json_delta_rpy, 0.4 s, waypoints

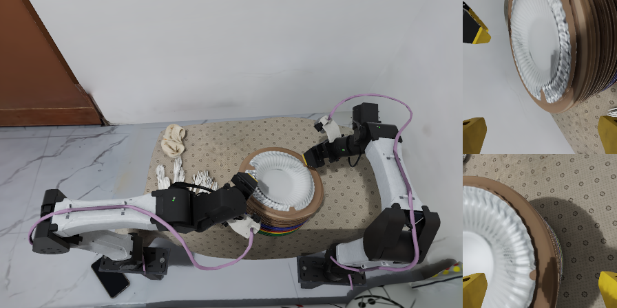R 313 -234 214, 29 54 -79, 64 -73 -26, 84. L 134 -11 267, 58 -53 -62, -45 44 -78, 84. Camera -159 19 965, 51 1 -86, 5 -100 2

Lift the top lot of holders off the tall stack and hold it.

{"right": {"position": {"x": -1.1, "y": 7.2, "z": -2.9}, "rotation": {"roll": 2.1, "pitch": 0.3, "yaw": 2.1}}, "left": {"position": {"x": -7.0, "y": -9.2, "z": -3.3}, "rotation": {"roll": 0.7, "pitch": -0.7, "yaw": -3.1}}}
